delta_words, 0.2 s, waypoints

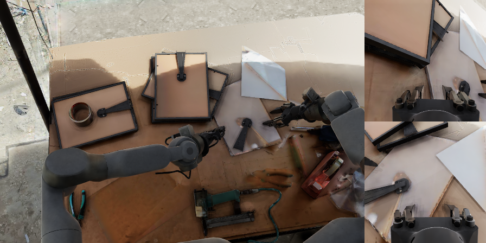R 333 1191 494, -52 83 20, 57 17 80, 63. L 140 1186 445, 46 69 55, 80 -60 8, 40. Camera 1207, 0 93 37, 100 0 0

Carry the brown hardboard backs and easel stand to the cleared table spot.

R left 10 up 3 near 3 tipaway 0 close 1 L right 11 up 3 away 5 tipaway 0 open 1
